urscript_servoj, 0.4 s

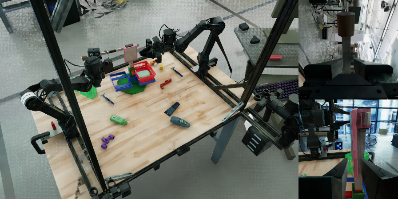R joints -30 80 30 49 -21 -1, 156 -77 235, 17 98 -1, 98 -17 0, 16. L joints 13 67 34 31 -52 89, 206 174 288, 90 -43 0, 1 1 100, 20. Camera -791 462 1036, 57 -36 -74, -53 -85 0
servoj([-0.5234, 1.4013, 0.5302, 0.8524, -0.3602, -0.0097]) # right
rq_move(205) # right
servoj([0.2282, 1.1664, 0.5998, 0.5408, -0.9077, 1.5608]) # left
rq_move(192) # left

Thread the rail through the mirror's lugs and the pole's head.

rq_move(206) # right
servoj([0.2285, 1.1648, 0.6008, 0.5287, -0.9058, 1.5588]) # left
rq_move(255) # left
